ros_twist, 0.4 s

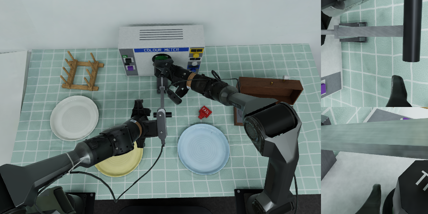R 456 6 119, 56 76 -34, -1 42 91, 71. L 262 52 134, 54 -24 -81, -83 -1 -55, 39. Camera 3 -5 858, 38 2 -92, 0 -100 -2

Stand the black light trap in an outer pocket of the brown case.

right_twist: {linear: {x: -0.001, y: -0.001, z: -0.002}, angular: {x: 0.01, y: -0.02, z: 0.00}}
right_gripper: {position: 0.015}
left_twist: {linear: {x: 0.033, y: -0.021, z: -0.051}, angular: {x: 0.00, y: 0.00, z: 0.00}}
left_gripper: {position: 0.040}
